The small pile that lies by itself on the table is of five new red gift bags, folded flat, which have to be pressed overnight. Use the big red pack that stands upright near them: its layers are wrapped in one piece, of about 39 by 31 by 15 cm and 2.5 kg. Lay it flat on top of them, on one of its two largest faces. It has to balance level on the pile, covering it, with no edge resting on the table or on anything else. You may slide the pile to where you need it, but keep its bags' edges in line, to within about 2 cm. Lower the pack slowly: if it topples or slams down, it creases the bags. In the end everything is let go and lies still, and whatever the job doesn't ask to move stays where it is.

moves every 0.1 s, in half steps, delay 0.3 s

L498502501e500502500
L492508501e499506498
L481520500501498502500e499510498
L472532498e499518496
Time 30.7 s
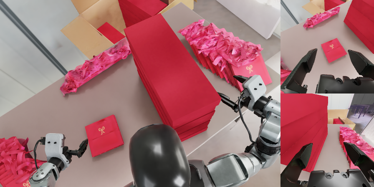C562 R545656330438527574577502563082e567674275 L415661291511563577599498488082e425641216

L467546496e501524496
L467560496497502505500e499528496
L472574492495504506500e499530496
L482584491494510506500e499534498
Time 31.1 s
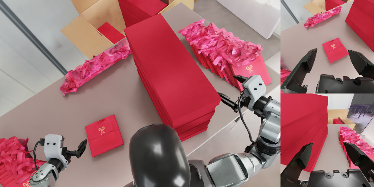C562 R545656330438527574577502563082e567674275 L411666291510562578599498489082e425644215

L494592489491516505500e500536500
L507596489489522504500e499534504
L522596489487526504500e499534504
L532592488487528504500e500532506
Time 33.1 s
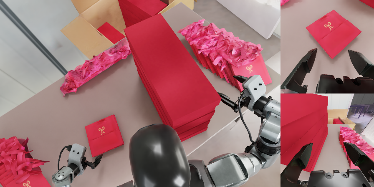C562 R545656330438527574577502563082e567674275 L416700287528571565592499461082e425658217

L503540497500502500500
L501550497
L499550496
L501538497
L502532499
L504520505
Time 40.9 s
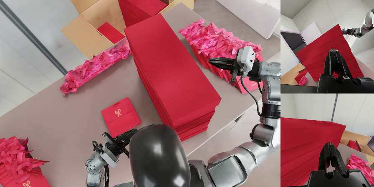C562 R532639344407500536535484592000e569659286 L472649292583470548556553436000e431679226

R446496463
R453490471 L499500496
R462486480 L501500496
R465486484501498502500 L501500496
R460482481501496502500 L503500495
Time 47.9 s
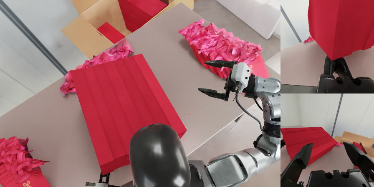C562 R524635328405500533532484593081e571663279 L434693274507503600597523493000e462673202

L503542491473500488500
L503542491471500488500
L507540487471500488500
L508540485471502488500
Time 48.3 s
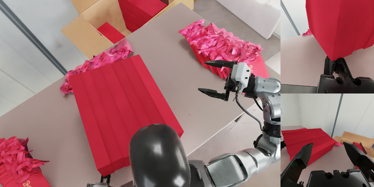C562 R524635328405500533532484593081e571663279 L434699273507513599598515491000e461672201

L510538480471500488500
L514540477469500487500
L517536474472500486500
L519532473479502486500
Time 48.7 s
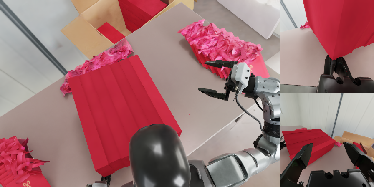C562 R524635328405500533532484593081e571663279 L433703271506526596599509491000e461668200

L518528471485500486500
L520522471488500487500
L521522466489500491500
L523518466492502494500
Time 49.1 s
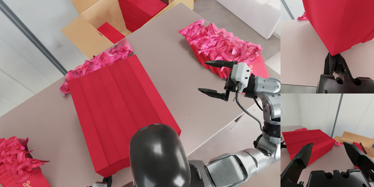C562 R524635328405500533532484593081e571663279 L434705268506532595600504493000e461665198

L519516473494504495500
L519518475492504494500
L521516479494506495500
L520514477494504495500
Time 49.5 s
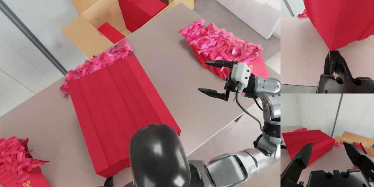C562 R524635328405500533532484593081e571663279 L436706264505534594600502494000e463664198

L515516483494502495500
L515518481492502494500
L516518478491502492500
L519520473489502493500
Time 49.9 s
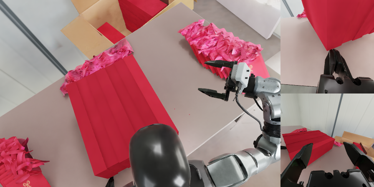C562 R524635328405500533532484593081e571663279 L437705262506532594600503493000e465663197

L517528474487502492500
L516530478486502490500
L514530483486502490500
L514530483486502490500
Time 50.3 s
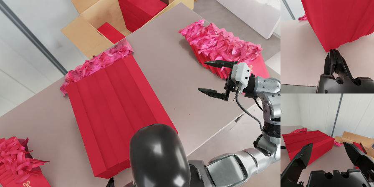C562 R524635328405500533532484593081e571663279 L438703261505530595600505493000e466662197

L514530483486502490500
L514530483486502490500
L511526488487502492500
L508516491492500496500
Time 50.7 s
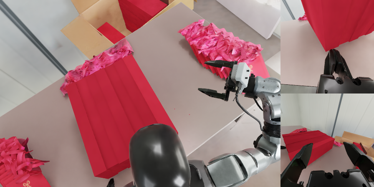C562 R524635328405500533532484593081e571663279 L438704260506531595600504493000e466662197

L505508496
L501504497
hold
hold
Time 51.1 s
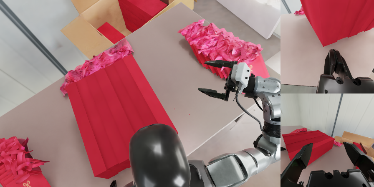C562 R524635328405500533532484593081e571663279 L439707259507535593600500493000e466662197

hold
hold
L500490485496502499525
L499482471492502501525
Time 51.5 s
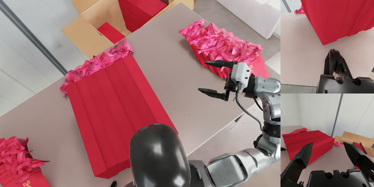C562 R524635328405500533532484593081e571663279 L439707258507536593600500492000e466661197

L489464459488500502540
L480454458488500502540
L470442459488500502540
L463438462488498502530
L472456477492498502517
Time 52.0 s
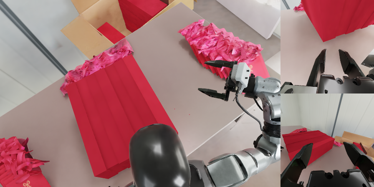C562 R524635328405500533532484593081e571663279 L439703251508543590600499492050e467654195

L484478495499498503506
L492494502
L496498501
L496498499
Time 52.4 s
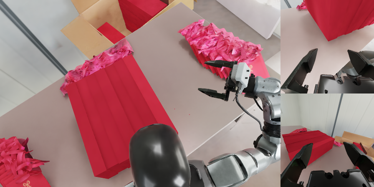C562 R524635328405500533532484593081e571663279 L435696246507548587600499492080e465645195

L496498499
L496498499
hold
hold
hold
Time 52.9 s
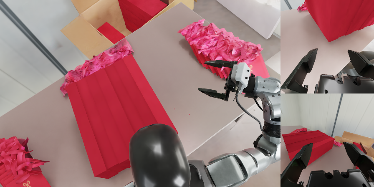C562 R524635328405500533532484593081e571663279 L434696246507548587600500492080e465645195

hold
hold
hold
hold
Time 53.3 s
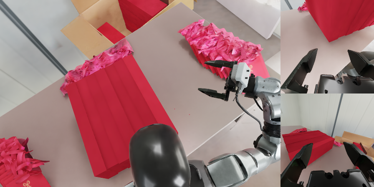C562 R524635328405500533532484593081e571663279 L434696246507548587600500492080e465645195

hold
hold
hold
hold
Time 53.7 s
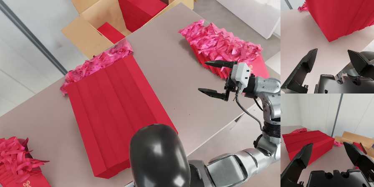C562 R524635328405500533532484593081e571663279 L434696246507548587600500492080e465645195

hold
hold
hold
hold
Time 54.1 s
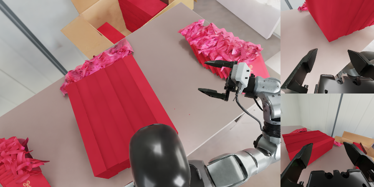C562 R524635328405500533532484593081e571663279 L434696246507548587600500492080e465645195

done
